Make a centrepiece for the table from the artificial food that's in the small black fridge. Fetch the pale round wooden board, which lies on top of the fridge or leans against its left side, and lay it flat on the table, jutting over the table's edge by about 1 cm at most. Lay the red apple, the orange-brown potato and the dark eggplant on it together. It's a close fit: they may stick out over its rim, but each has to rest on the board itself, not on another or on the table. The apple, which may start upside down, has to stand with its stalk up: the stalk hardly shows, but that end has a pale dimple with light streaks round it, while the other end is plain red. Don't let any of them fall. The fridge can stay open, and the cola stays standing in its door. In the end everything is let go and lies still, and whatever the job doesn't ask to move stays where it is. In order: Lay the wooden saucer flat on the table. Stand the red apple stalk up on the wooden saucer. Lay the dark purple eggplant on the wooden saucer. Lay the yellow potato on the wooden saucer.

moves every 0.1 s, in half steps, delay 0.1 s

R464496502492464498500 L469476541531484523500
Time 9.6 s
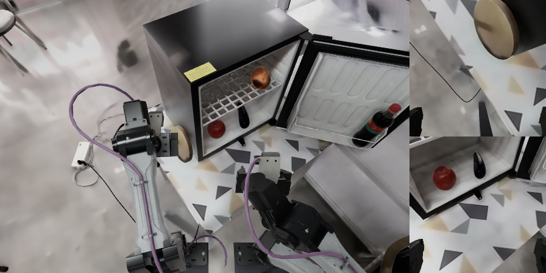C558 R539663321500552585600501499090 L464666344503590544600497500090

R429492502485428494500 L439450582562468545500
R431470515489412495500 L446442578595452561489
R435444525499402498500 L463428562618442567489
R466426538512410501500 L512462524622452552484
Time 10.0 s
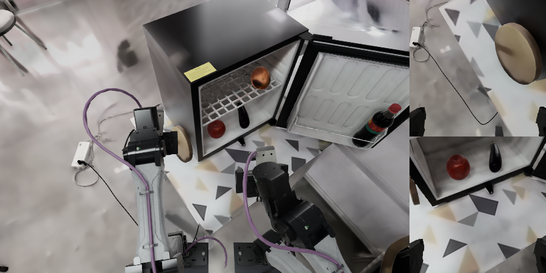C558 R537663325486559579599500517090 L461668350482577561598516509083

R481418543522412504500 L541480503623460536490
R506414545533418508500 L562518493607474512486
R520410545540422512500 L574538488595482496491
R543414546545430517500 L562532493583486480488
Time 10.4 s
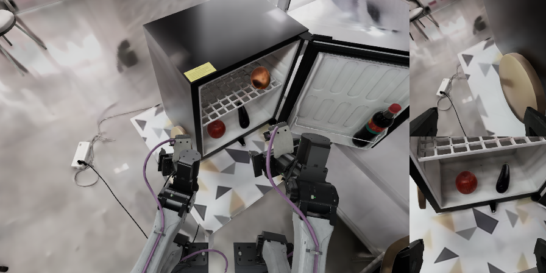C558 R547651338466554577591499541090 L476684348468535588593530522062

R561414547550436521500 L554524495573488469493
R584432554545454523500 L536502506568490459491
R603450561537470523500 L528494512561494455495
R578466547525482520500 L506492523554492457493
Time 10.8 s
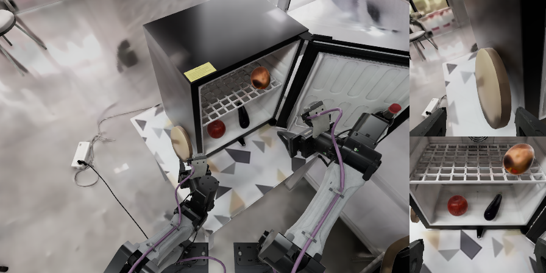C558 R568645351449538577583499555090 L485699348470519593594522526050

R555474535516488515500 L488494528547488459500
R514478510511490512500 L477548531515484484495
R493478496507492510500 L469602528484482504500
R480480490505494510500 L487594523481488509500
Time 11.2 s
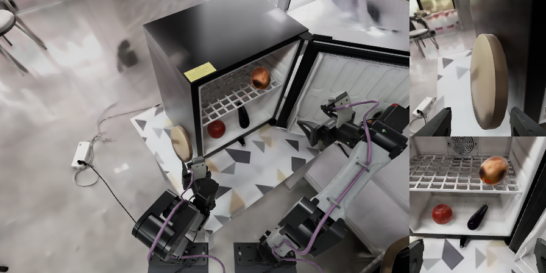C558 R577644357446533578582497558090 L482713352464520591592520532044

R482482491503494511500 L505560524488496505500
R484484491504494509500 L512508522506500495500
R484484491504496509500 L510488515510498493500
R488488492502496509500 L505486510509500492500
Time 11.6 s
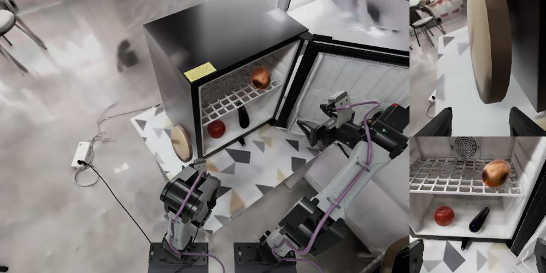C558 R576643357445531577581498559090 L482722354461526588591528532044

R492492493500498506500 L504490507508498494500
R493494494 L502490507506498493500
R499498498 L504490507506500493500
L503492505506498495500
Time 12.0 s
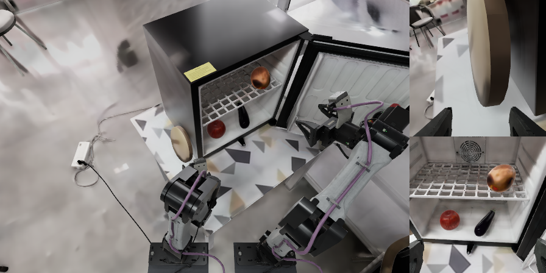C558 R575642356443529577580501560090 L482721354461525589591526532044

L501494502
L501494502
L499496502
hold
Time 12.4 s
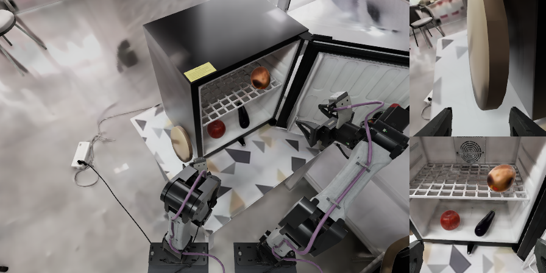C558 R575642356443529577580501560090 L482720355461525589591524533044

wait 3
L505504510502502501500
L514510523504504501500
L513524533499506504500
L510534536494508507500
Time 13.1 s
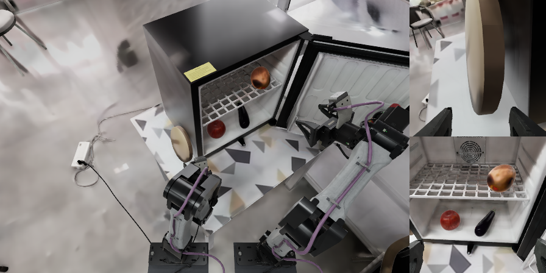C558 R575642356443529577580501560090 L484722357461523589591523533044

L496524534493506504500
L489516530494506505500
L483510524495502503500
L479510521495498503500
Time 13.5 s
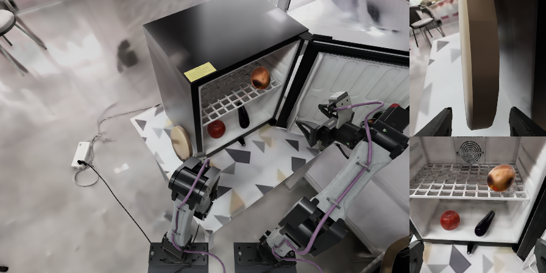C558 R575642356443529577580501560090 L481723362460523589591523535044

L488512513
L496514507494504505500
L502518501492506506500
L502518499492506506500
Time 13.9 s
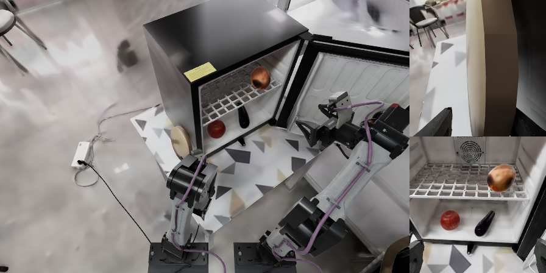C558 R575642356443529577580501560090 L479723364458522588590522537044

L502514499493506504460
L502512499493506504460
L501512498495504503480
L501512496493504502481
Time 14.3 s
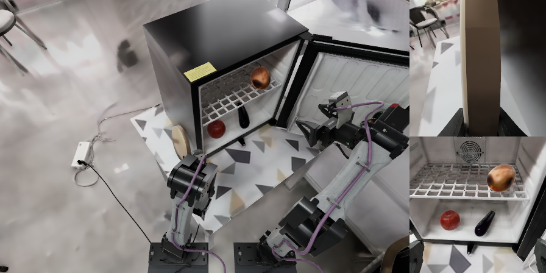C558 R575642356443529577580501560090 L479723364458523588590524537021

L501512496496504501481
L501512496494502500480
L501512496494502500490
L501512496493502502490
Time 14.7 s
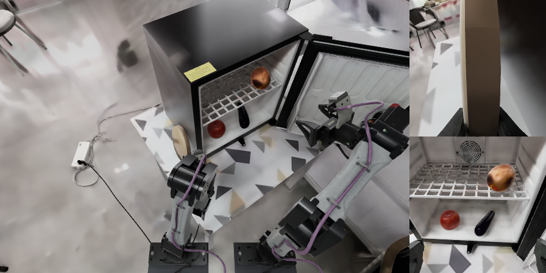C558 R575642356443529577580500560090 L479723364459522588590524536021

L501512496493502502490
L501512496496502501490
L501512496
L501510496
L501510496
L501510496
L501510498
L501510498
L501510498
L501510498
L502508499
L502506499
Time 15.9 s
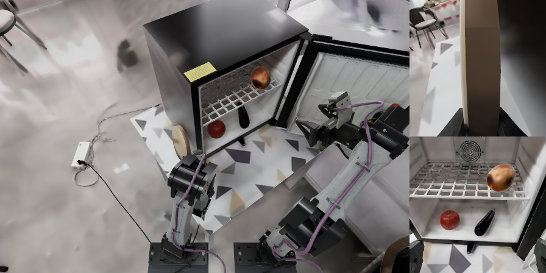C558 R575642356443529577580500560090 L479723364459522588590524536021

L502506499
L502506499
L500506500
L500506500
L500506500
L502506499
L502506499
L502506499
L500506500
L490496493498498499490
L481488486500496500490
L471486477498496493490
L465484469498494487490
L477510458486496461490
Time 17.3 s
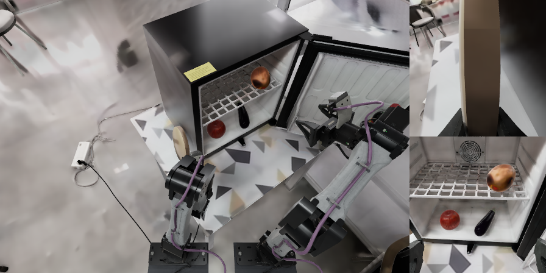C558 R575642356443529577580500560090 L478723362462526589592522533021

L488540447477498437490
L488532449478492410490
L489522451481488393490
L493510452480484382490
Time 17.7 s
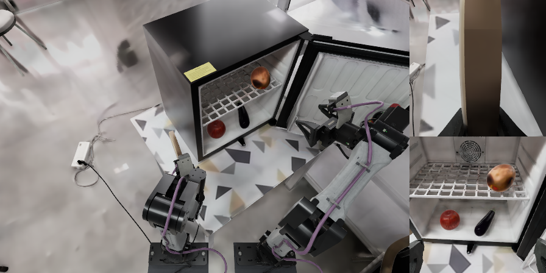C558 R575642356443529577580500560090 L473721357472541587592486536021

L501504452481482378490
L506492456481480378490
L511474462482478380490
L512454466482476382490
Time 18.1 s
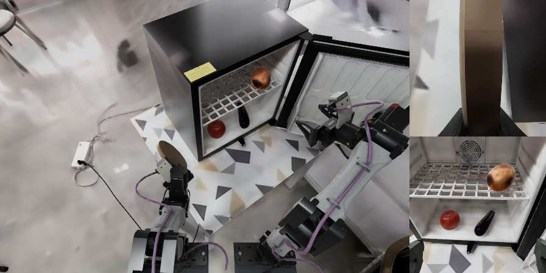C558 R575642356443529577580500560090 L469719351490556582568444547021

L511436468485474387490
L505420474487470394490
L504406480489468401490
L498396487492466406490
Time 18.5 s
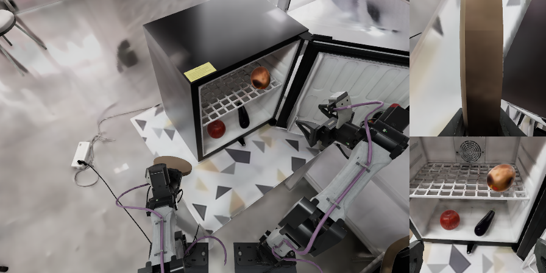C558 R575642356443529577580500560090 L468715342516569570510428568021

L494388492492466412490
L488386497492464419490
L484382504495466424490
L480388505494466427490
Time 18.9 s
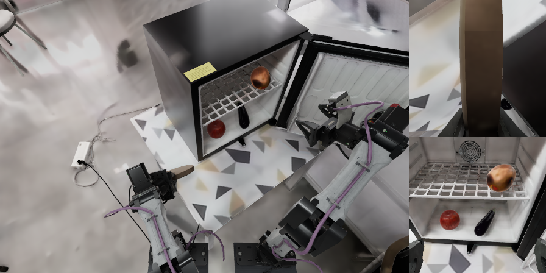C558 R575642356443529577580500560090 L467708336536569563460451577021

L478396504493466431490
L478406504490468433490
L479414502487470436490
L477428502483472437490
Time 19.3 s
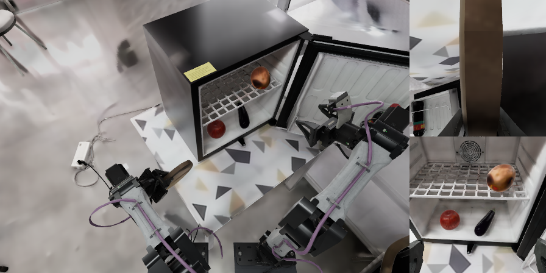C558 R575642356443529577580500560090 L464700333552561560430490570021

L477438502480472438490
L477454500478474439490
L477466500475476441490
L477484500475480443490
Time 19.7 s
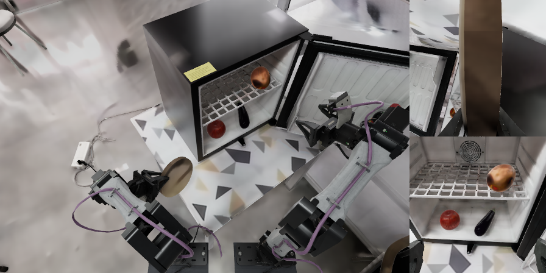C558 R575642356443529577580500560090 L462698331563551558424528558021

L477496502475482443490
L482516503474486440490
L486530504474486440490
L492544506473486436490
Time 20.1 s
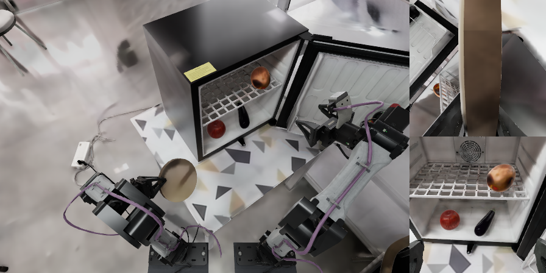C558 R575642356443529577580500560090 L460704330576534555442572537021

L499554504469484433490
L513574499470484437490
L523588494470486444490
L531594486473492450490
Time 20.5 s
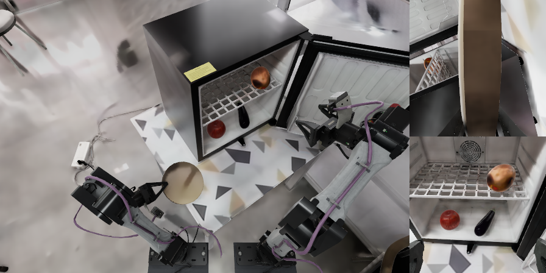C558 R575642356443529577580500560090 L463717329581512558476596514021

L537602480475498457490
L530578482484504475490
L521552485495508490490
L504522493505510506490
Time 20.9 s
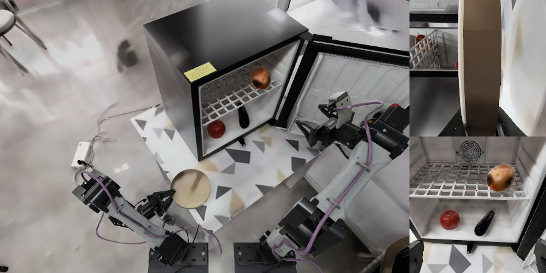C558 R575642356443529577580500560090 L468732327579501562501600497021

L502508494508510509490
L502502492508512509490
L505500489508514509490
L505500489508514509490
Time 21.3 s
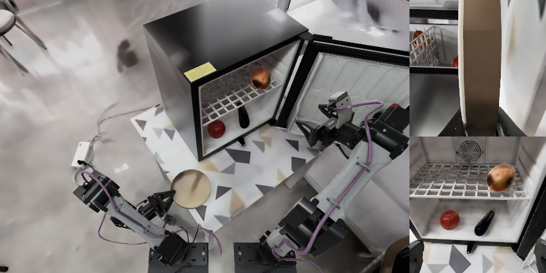C558 R575642356443529577580500560090 L468733327578501563501600497021

L505500489508514509490
L505498489506514508490
L507498490505512506490
L507498492503508505490
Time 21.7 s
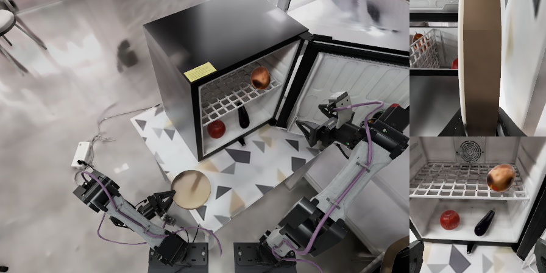C558 R575642356443529577580500560090 L468733327579501561500600498021

L501498496503504505490
hold
L498496501
hold
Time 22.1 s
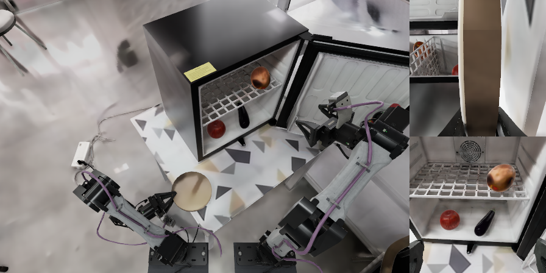C558 R575642356443529577580500560090 L468733326581502558497600501021

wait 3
L500512500500500500490
L502524499503500505490
L503534497501500502490
L504542495
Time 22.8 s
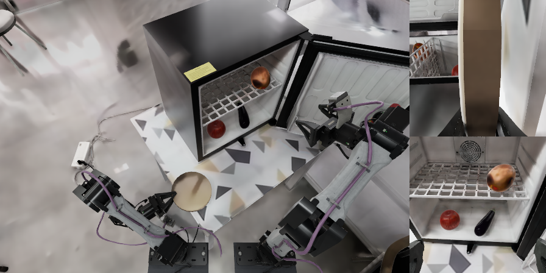C558 R575642356443529577580500560090 L468734326581503558494600502021

L504540495495500494490
L504536495496500493490
L503524497495500494490
L503516497495500494490
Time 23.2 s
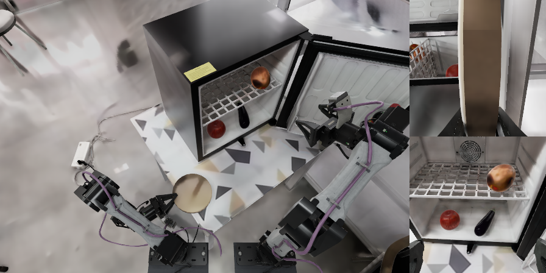C558 R575642356443529577580500560090 L469738326581503558495600501021

L503506497497500495514
L503502497497500495507
L503502497497500495523
L503502497497500495515
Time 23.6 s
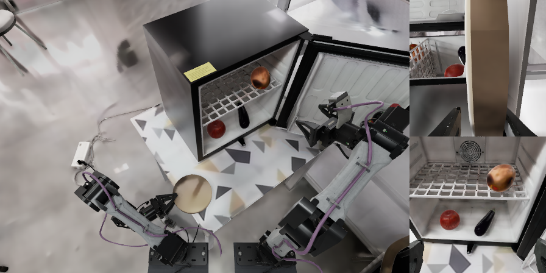C558 R575642356443529577580500560090 L469739326581503558495600501035

L503502497497500495510
L503504497
L503504497
L503504497
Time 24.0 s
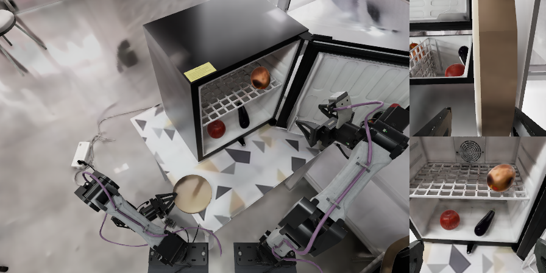C558 R575642356443529577580500560090 L469739326581502558497600500044

L495498476497508495500
L485492452498518493500
L462498458499508498500
L448506472503496505500
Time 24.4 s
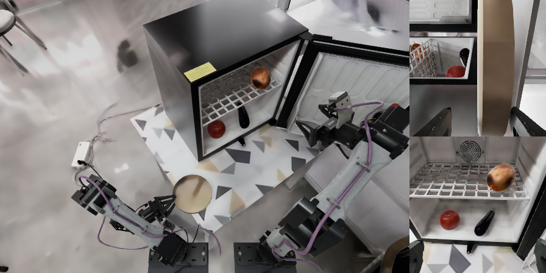C558 R575642356443529577580500560090 L466738321583501556499600499044

L465506486503496505462
L485504494501500502462
L499500498500504500482
hold
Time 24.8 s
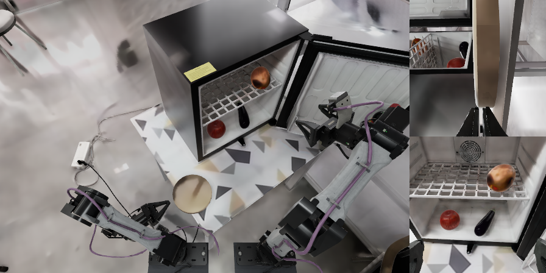C558 R575642356443529577580500560090 L461739320580502560497600500003

hold
hold
L504506516501494502500
L506508529503486505500
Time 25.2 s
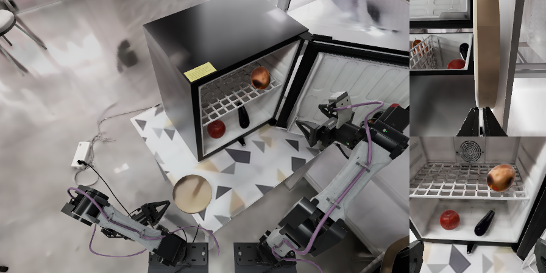C558 R575642356443529577580500560090 L461739320581502558498600500003

L515508535503486505500
L520508537503486505500
L525508534505490506500
L527506531505492506500
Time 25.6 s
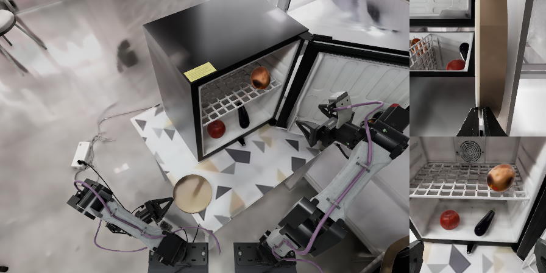C558 R575642356443529577580500560090 L466739324581501559499600499003

L531506522503498505500
L534504512503502505500
L521506506503500505500
L509506505505498506500
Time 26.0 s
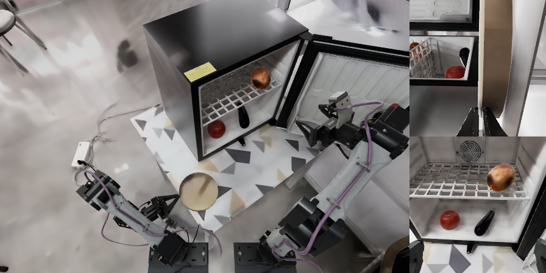C558 R575642356443529577580500560090 L471738326582501557500600498003

L498508506504496507500
L496508505504494507500
L496508505504494507500
L496506505505494506500
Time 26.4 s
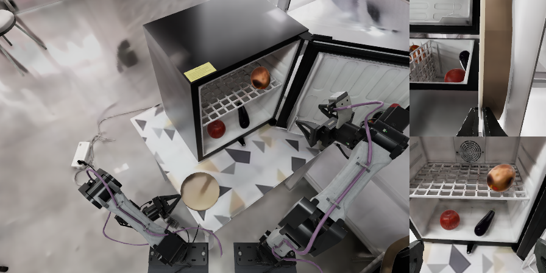C558 R575642356443529577580500560090 L472739326583501556500600498003

L496504505505496506500
L496502505503496505500
L497502503
hold
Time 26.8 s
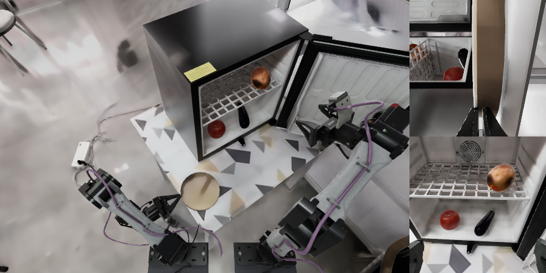C558 R575642356443529577580500560090 L472739326581502558498600499003

hold
hold
hold
hold
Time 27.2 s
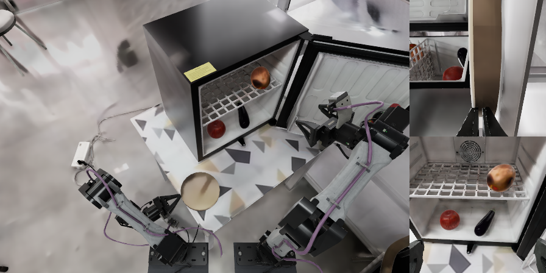C558 R575642356443529577580500560090 L472740326581502558497600500003

hold
hold
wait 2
L501486482498510499500
L502472465498518499500
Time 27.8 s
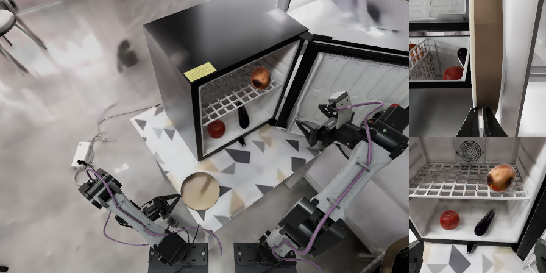C558 R575642356443529577580500560090 L471739326581503558497600500003

L481462472513520527505
L463460483527520551505
L458460500539524576506
L460470509543526587505
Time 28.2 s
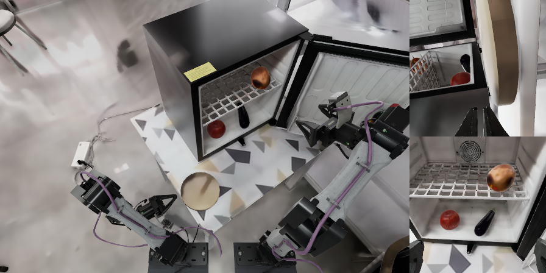C558 R575642356443529577580500560090 L466732325584515553474596514006

L471478514544528592508
L475486520544530594506
L484488527545534596508
L487488532547534597505
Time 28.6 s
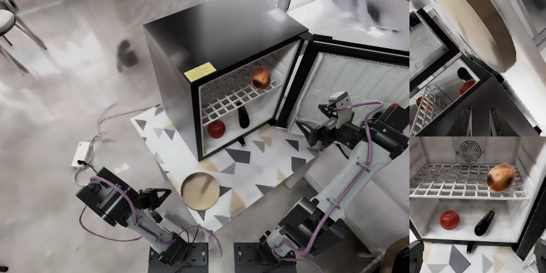C558 R575642356443529577580500560090 L462725328578539549440571538015

L496490534548536595508
L499492539549538595506
L504492545549540595508
L503490549551540598506
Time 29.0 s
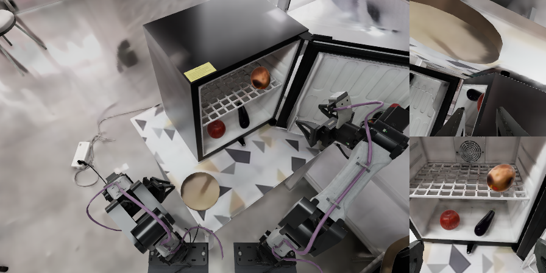C558 R575642356443529577580500560090 L466719332561563547429518568026

L505486556555540599509
L506482560558538600506
L505476568562538601508
L506468574566536602506
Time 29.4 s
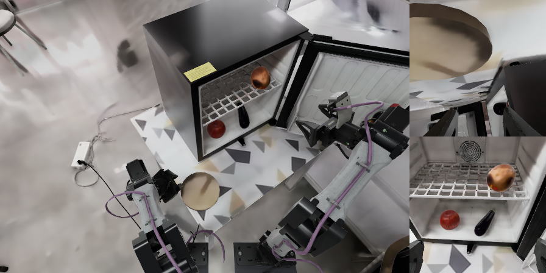C558 R575642356443529577580500560090 L473717335546574550448476582035

L507454583572532602509
L512442589580532604506
L521426593587528604509
L529412596591526601507
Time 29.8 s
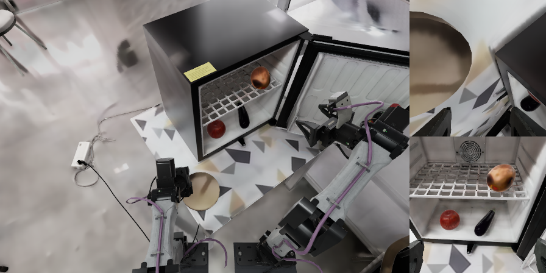C558 R575642356443529577580500560090 L484713341525573564496435576048

L540400593592522599510
L547392591593518596507
L557396583587514596511
L563404577580512596508
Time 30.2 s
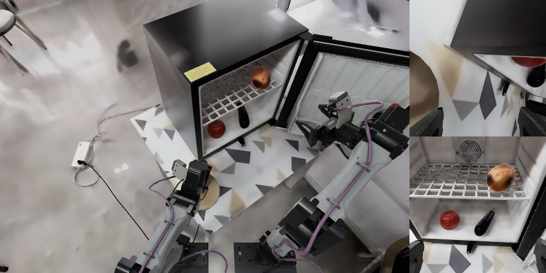C558 R575642356443529577580500560090 L497708348513557581546424546061

L562412572573506600511
L561412570569502601507
L557410575564496602510
L558400581562490601507
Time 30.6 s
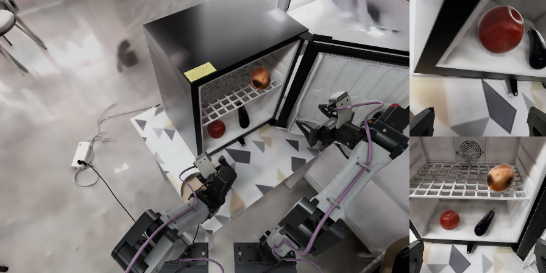C558 R575642356443529577580500560090 L510709353499543590587455522074

L554414586554484593511
L551434583544480586508
L531474594528476560509
L514508602518472539505
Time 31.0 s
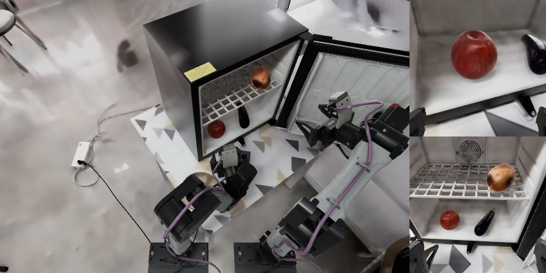C558 R575642356443529577580500560090 L521709365483525595598499518087

L495506588516474517500
L479498573515474506500
L481478543517482499500
L494468527518488495500
